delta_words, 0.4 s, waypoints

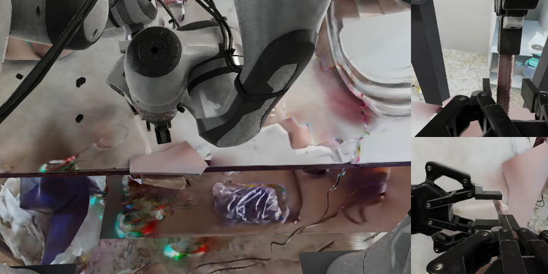R -82 663 462, -8 94 33, 21 34 -92, 5. L -89 709 488, 20 34 -92, -98 -1 -22, 43. Camera 833, 2 84 54, 100 -3 0

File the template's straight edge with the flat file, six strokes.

R left 5 up 2 near 41 tipnear 5 cw 3 tipleft 2 close 5 L up 1 away 4 tipaway 0 open 46
